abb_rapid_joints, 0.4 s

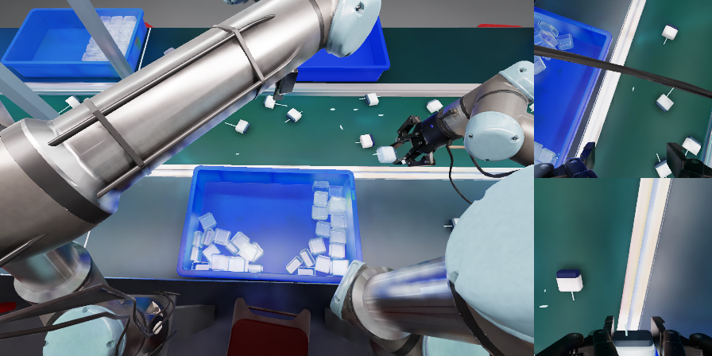R joints 57 -88 123 -116 -72 -132, 449 -350 109, 4 34 -94, -99 -13 -9, 43. L joints 44 -68 70 -82 -86 26, 533 -5 282, -6 16 -98, 95 31 0, 76. Camera 74 -7 765, 41 2 -91, 2 -100 -1
T_ROB_R: MoveAbsJ [57.3,-88.4,123.1,-116.0,-71.8,-132.4], vmax, fine, tool0;
T_ROB_R: g_MoveTo 42.7;
T_ROB_L: MoveAbsJ [44.3,-68.1,69.6,-82.3,-85.8,26.0], vmax, fine, tool0;
T_ROB_L: g_MoveTo 75.5;

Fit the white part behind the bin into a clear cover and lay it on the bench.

T_ROB_R: MoveAbsJ [37.7,-97.1,144.8,-132.6,-83.9,-144.3], vmax, fine, tool0;
T_ROB_R: g_MoveTo 2.4;
T_ROB_L: g_MoveTo 76.0;
